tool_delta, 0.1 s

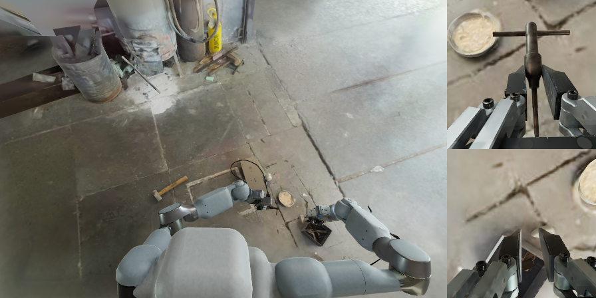R 449 1299 206, -28 96 2, 10 1 99, 19. L 259 1332 281, 63 77 -11, -17 0 -99, 17. Camera 1462, -1 90 44, 100 1 0

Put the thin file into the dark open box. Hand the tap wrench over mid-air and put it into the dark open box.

R521511499498502501522 L500500500500500500485
